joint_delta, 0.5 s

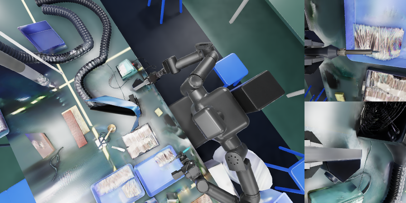R joints 71 -20 -39 -132 -24 25 8, 157 -499 85, 65 -19 -73, 1 -96 26, 27. L joints -46 75 -72 -132 152 29 52, 238 131 150, -8 -46 -88, 10 -89 45, 21. Camera 341 -102 1505, -9 -16 -98, -85 52 0

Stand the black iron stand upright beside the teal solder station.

R477496585501618491334473 L500500500500500500500479
